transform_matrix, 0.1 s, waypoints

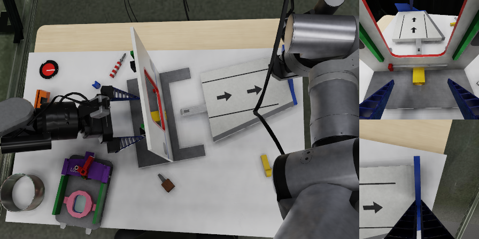R 445 -371 46, 17 4 -98, 20 -98 0, 8. L 328 10 68, 17 -85 -51, -98 -20 0, 101. Camera 155 -203 856, 21 13 -97, 3 -99 -13
right matrix: 0.964 0.203 0.172 0.445 0.200 -0.979 0.037 -0.371 0.176 -0.002 -0.984 0.046; gripper: 0.008
left matrix: 0.099 -0.980 0.171 0.328 -0.496 -0.198 -0.846 0.010 0.863 -0.001 -0.506 0.068; gripper: 0.101

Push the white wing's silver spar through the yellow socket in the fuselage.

right matrix: 0.966 0.195 0.172 0.444 0.192 -0.981 0.035 -0.369 0.175 -0.001 -0.985 0.046; gripper: 0.000
left matrix: 0.102 -0.979 0.174 0.328 -0.494 -0.202 -0.846 0.011 0.864 0.001 -0.504 0.068
